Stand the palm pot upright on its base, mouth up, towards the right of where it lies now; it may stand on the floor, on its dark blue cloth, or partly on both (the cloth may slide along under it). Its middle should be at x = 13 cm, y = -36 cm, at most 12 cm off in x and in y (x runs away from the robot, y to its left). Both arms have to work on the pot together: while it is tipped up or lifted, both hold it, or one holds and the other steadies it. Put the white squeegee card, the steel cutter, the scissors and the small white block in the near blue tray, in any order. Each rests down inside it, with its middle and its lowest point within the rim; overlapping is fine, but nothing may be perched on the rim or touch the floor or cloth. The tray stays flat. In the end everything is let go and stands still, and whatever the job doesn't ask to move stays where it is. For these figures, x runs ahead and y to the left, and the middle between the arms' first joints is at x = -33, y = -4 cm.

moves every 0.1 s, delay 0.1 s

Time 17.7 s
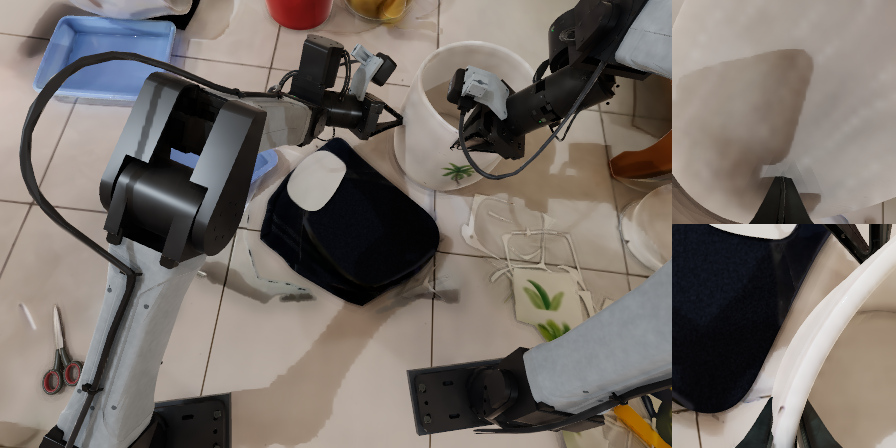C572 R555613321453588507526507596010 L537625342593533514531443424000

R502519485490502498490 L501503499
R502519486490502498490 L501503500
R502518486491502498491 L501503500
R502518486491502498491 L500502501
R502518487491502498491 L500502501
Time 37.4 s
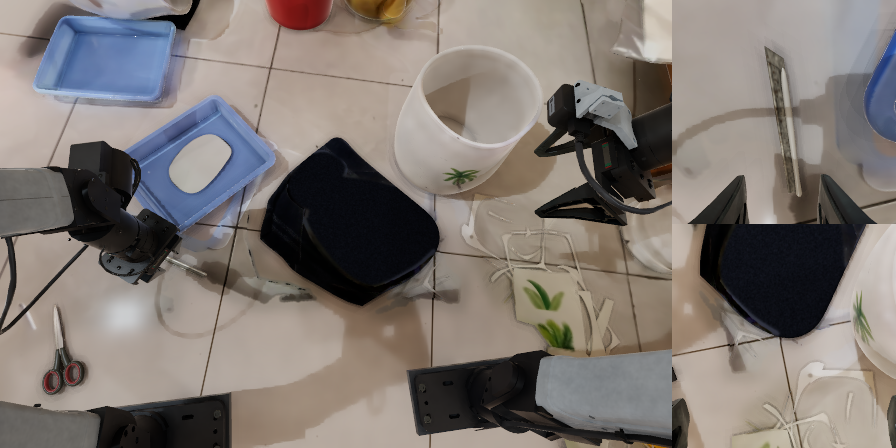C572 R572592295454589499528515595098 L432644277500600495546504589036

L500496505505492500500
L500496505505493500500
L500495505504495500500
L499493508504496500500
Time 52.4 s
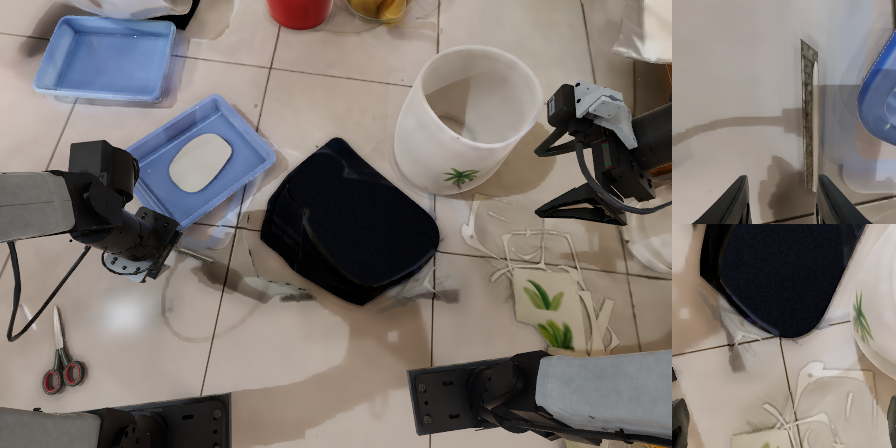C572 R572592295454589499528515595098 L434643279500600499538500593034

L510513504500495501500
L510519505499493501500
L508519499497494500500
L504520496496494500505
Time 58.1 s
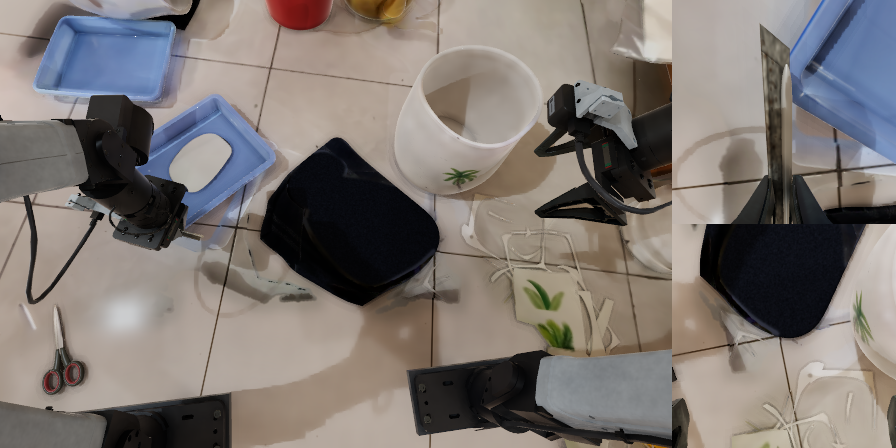C572 R572592295454589499528515595098 L439634293499600498521502598010

L507497547502483499491
L507495548503483499491
L507494549504483499491
L508495549503483499491
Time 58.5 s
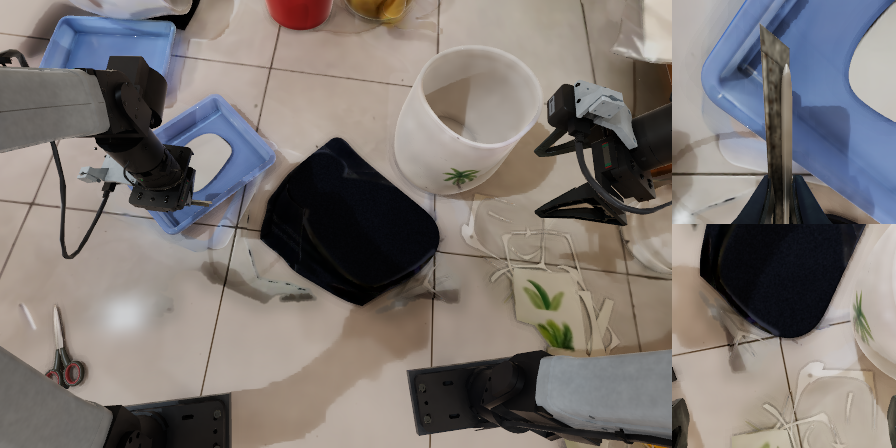C572 R572592295454589499528515595098 L440634306499600497505503600010

L508498548503483499491
L508502548503483499491
L507509543503484499491
L507516538503486499491
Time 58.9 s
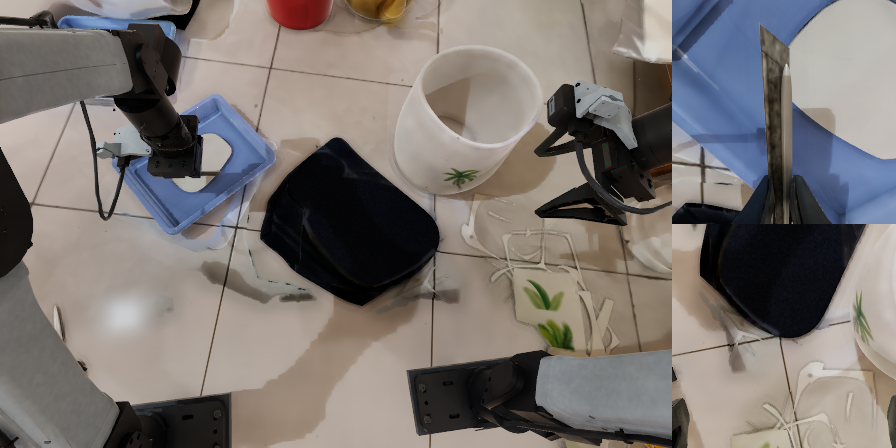C572 R572592295454589499528515595098 L442636319499600498490502599010

L506521527502489499491
L505522520501492498490
L503513514502495498491
L503510514503497498491
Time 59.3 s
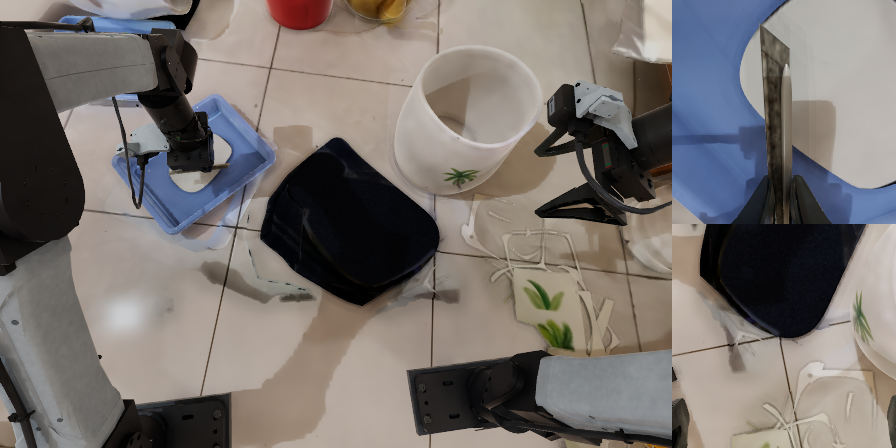C572 R572592295454589499528515595098 L443645323499600495481505598011

L503509514504498498491
L503510512503499498491
L503510510503500498491
L503507510503500498490
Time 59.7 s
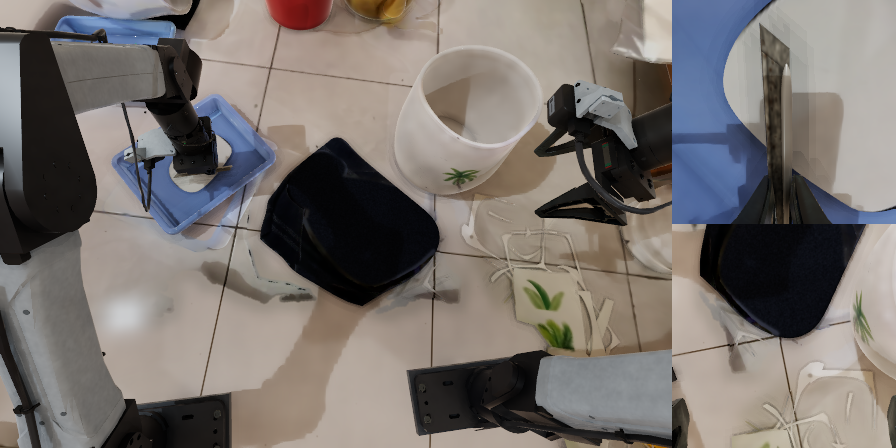C572 R572592295454589499528515595098 L443649324499600496480504598011

L503506509503500498491
L503508507
L503506506
L503506505
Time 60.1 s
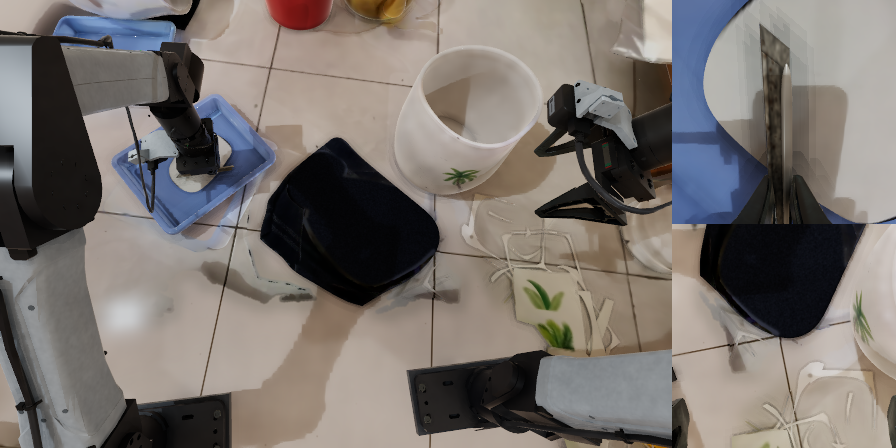C572 R572592295454589499528515595098 L443651325499600497480502598011

L503506505
L503505505
L503504504
L503502504
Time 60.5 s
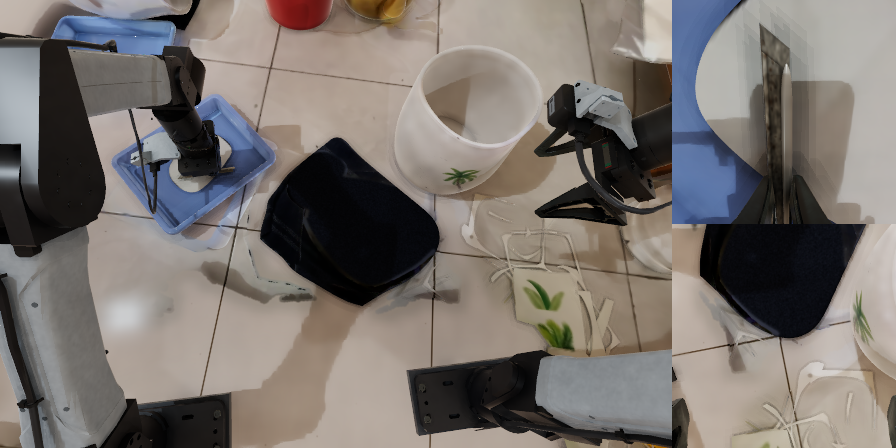C572 R572592295454589499528515595098 L443653326499600498480502598011

L503501504
L503501504
L503501504
L503501503
L502500503
L501499504
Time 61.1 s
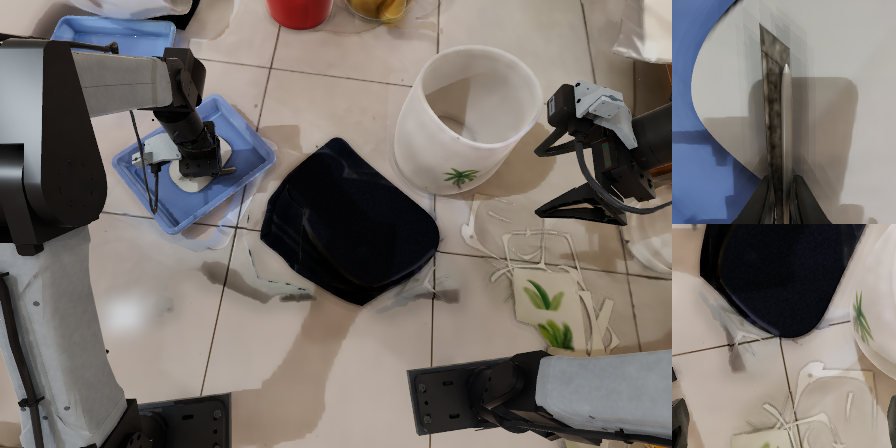C572 R572592295454589499528515595098 L443653326500600498480502598011

L500498503
L500498503
L499498503
L499498503
L499499503
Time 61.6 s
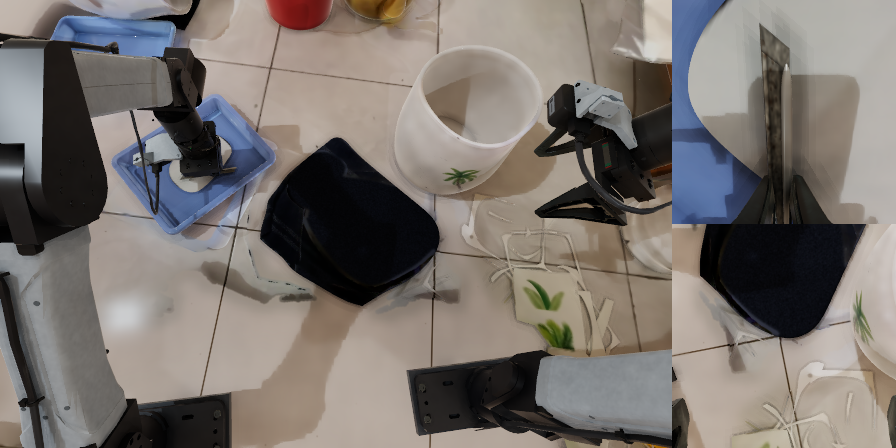C572 R572592295454589499528515595098 L443653326500600498480502598011

L499499502
hold
hold
hold
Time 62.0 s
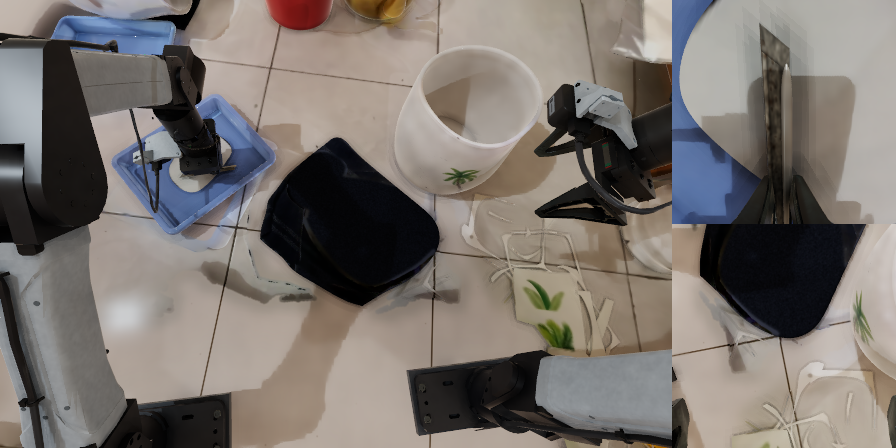C572 R572592295454589499528515595098 L443653327500600499480501598012

L500500499499500500518
L500500499499500500518
L500500499500500500514
hold
L500501497
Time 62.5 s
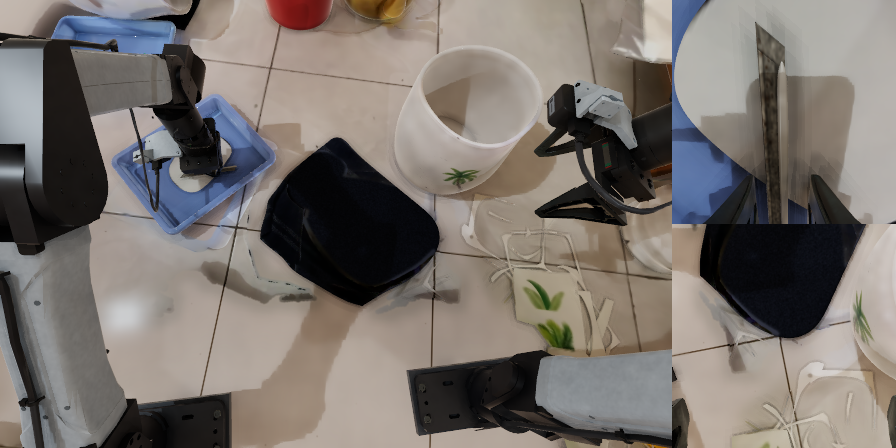C572 R572592295454589499528515595098 L443653327500600499480501598027

L500501497
L500492496
L499483496
L496471492500503500500
L493459491501505500500
L488452488503510500500
L482452485505513500500
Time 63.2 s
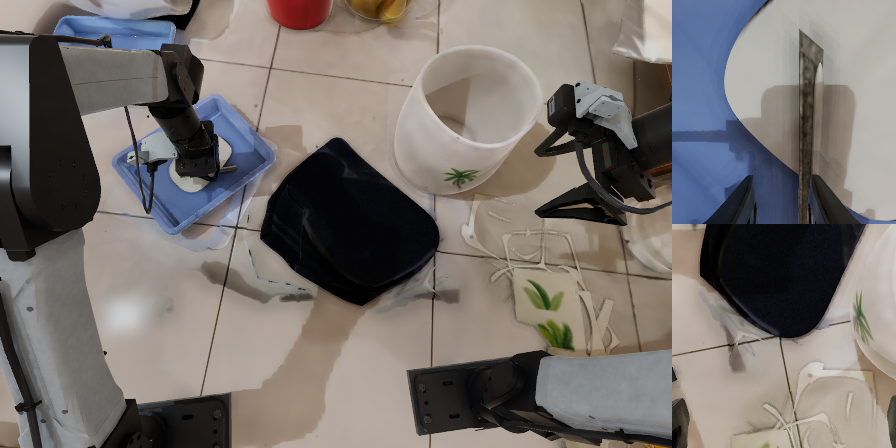C572 R572592295454589499528515595098 L443647323500600496484504599027

L475462476504515500500
L472470470503517500500
L472478468502519500505
L472481469503521500505
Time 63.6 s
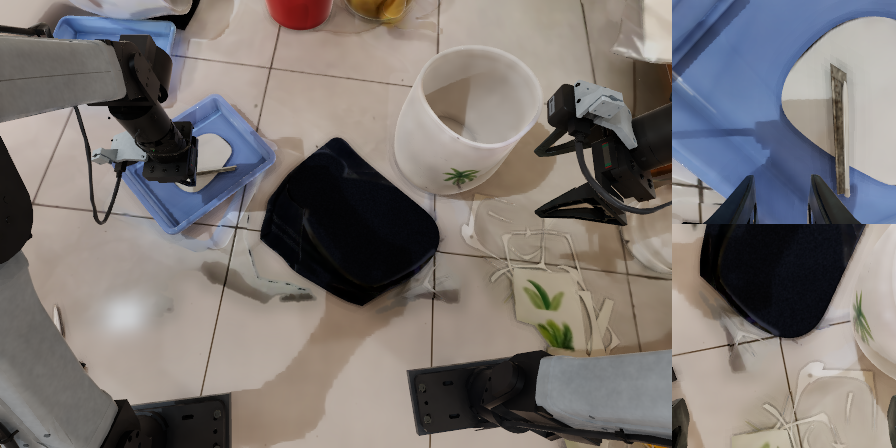C572 R572592295454589499528515595098 L436639313501600495498505600029

L472484469503522500500
L472486468503522501500
L473488468504522501500
L473490467503523501500
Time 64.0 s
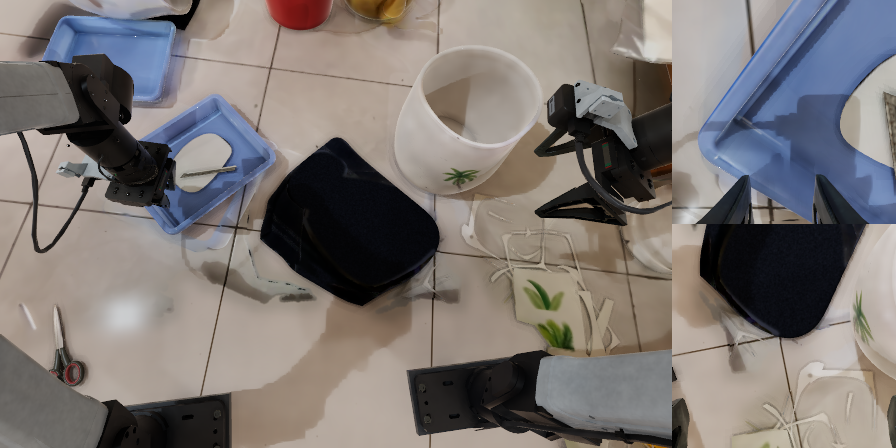C572 R572592295454589499528515595098 L428637302501600496517504599032

L472490467503523501505
L472491467503523501505
L472491467503523501500
L472492467503523501500
